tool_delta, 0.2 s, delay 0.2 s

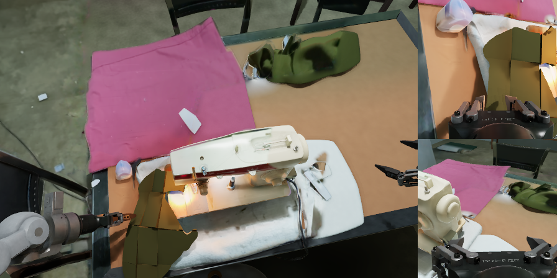R 448 647 292, -50 59 63, 78 -1 62, 102. L -242 869 182, 55 78 31, 82 -57 -3, 36. Camera 948, 0 89 46, 100 0 0

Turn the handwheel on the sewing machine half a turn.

R515480537530494485500 L513502461507495506510
